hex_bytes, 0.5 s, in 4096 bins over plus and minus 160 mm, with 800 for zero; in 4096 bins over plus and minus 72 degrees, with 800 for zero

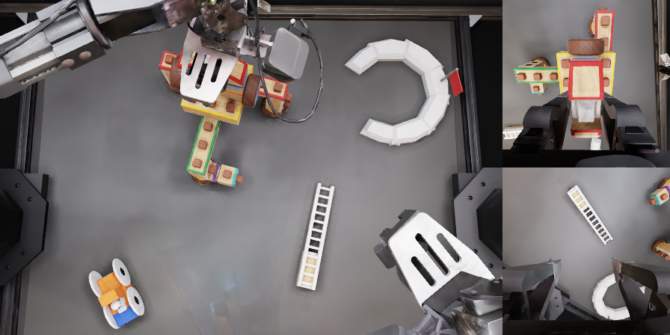R 171 435 -49, -14 99 5, -63 -13 77, 55. L -50 523 217, 0 100 0, 26 0 96, 31. Camera 712, 0 99 14, 100 0 0

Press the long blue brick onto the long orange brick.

80080080080080080000280680B8158048068012E2
